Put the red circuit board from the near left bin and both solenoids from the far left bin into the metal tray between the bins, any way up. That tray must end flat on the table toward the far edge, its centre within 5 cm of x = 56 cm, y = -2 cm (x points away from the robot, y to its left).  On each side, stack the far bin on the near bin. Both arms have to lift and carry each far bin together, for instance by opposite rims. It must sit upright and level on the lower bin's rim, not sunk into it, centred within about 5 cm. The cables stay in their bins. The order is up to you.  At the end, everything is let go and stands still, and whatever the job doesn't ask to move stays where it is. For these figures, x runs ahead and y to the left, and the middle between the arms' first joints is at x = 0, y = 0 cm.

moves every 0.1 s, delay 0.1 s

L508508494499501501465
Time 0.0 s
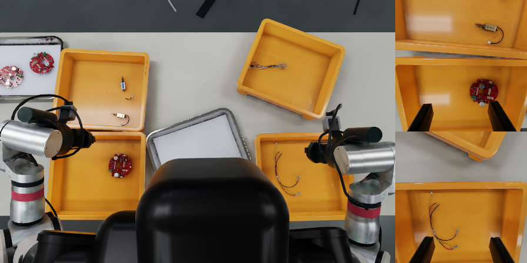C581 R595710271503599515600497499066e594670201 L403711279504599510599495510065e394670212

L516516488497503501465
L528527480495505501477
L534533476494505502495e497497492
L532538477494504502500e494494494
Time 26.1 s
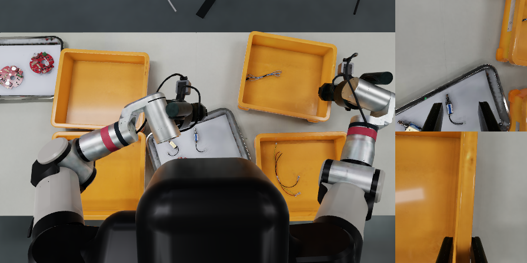C581 R620736328504594534599500487018e591661249 L494719305533591527594465503040e416665258

R501499500500496500490
R501498500500498500490
R501498500500499500524
R501499500500499499524
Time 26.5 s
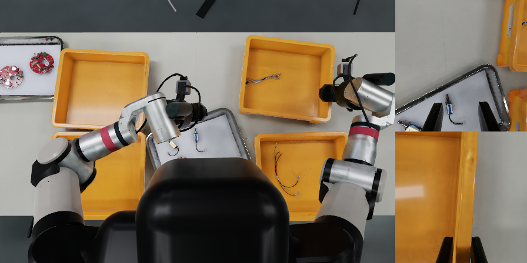C581 R620736327503594534600500491019e591661249 L494719305533591527594465503040e416665258

R502499501500500500519
hold
hold
hold
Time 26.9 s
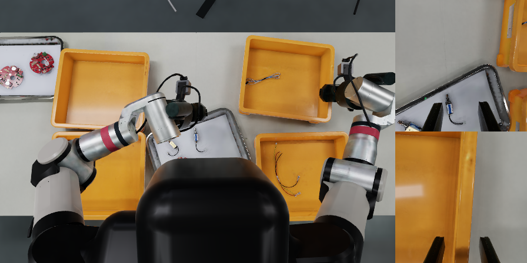C581 R621736327503594533600500492040e592660249 L494719305533591527594465503040e416665258

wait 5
R500490500 L513503504501501496500
R500480500 L526506508501502491500
R501475505505500498500 L542510513501503486500
R501477510510501496500 L552513517501504482500
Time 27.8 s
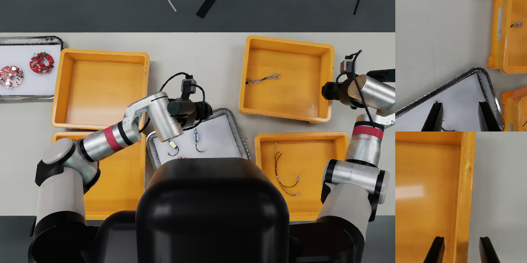C581 R621730329503594535600500492040e593661247 L502720308542587527590457499040e420666258

R501489515516501494500 L558514518501504480500
R500499518520502493500 L557513519502504481500
R499506512517502495500 L546510515501503485500
R499506510513501496500 L536508512500502488500e532501501
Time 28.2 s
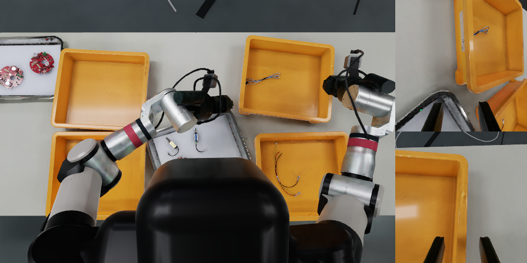C581 R621725336511582556599494489040e592666240 L524726315565572526575435492040e432670258

R500504505506501498500 L518504507500501494500
R499503500 L506500504
R500502498 L500498503
R499502498
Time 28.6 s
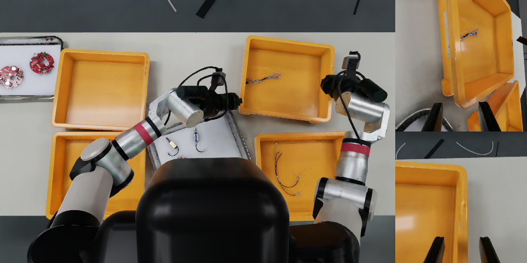C581 R621726338514576563599493487040e590669237 L531727317570567525570429490040e439670258

R499502498
hold
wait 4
R502509505 L507508503
R503519510 L514515505
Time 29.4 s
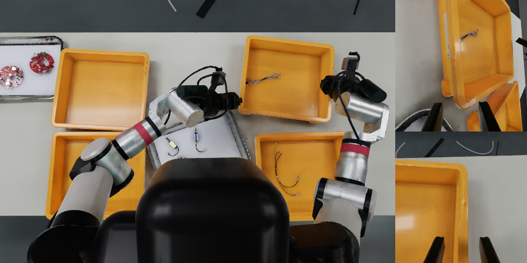C581 R622727338514577563599493487040e590669238 L531728318570566525570429491040e441670258

R501519513 L516516504
R501515512 L514513504500499500500
R501512512 L513511504
R502511512 L513510503
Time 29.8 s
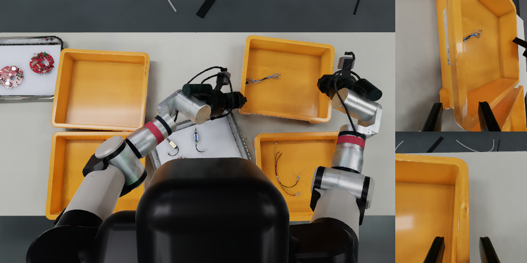C581 R622735342514577563599493487040e588667245 L537733320570566526570429491040e449668259

R502505508501500500461 L508506502500500500460
R501499504501500500461 L503502501500500500460
R502498501500500499475 L500500500500500500474
R502499501500500499482 L499502499500500500487
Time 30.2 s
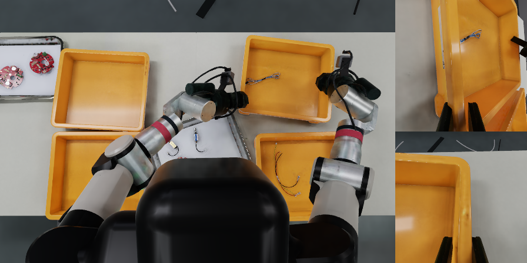C581 R622737344513576563599494487019e586664250 L540735321571566526570429491014e455666259

R501499501500500499482 L499502499500500500487
R502499501500500499482 L499502499500500500487e498498503
R502499501 L499502499e498497503
R501499500 L499502499
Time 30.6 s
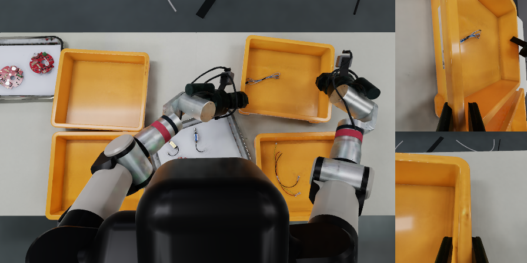C581 R622737344514577563599493487019e586664250 L540735321571566526569428491014e455666260

L499502500
L499502499
L499501499
L499501499
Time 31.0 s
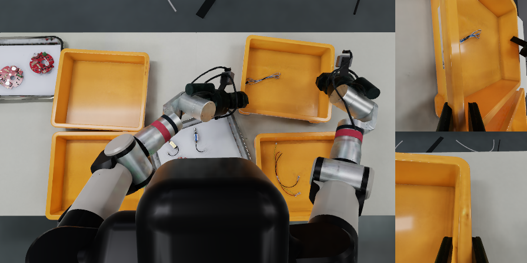C581 R623737344514576563599493487019e586664250 L540735321571566526569429491014e455666260

L499502500
L499501500
L499501500
L498501500
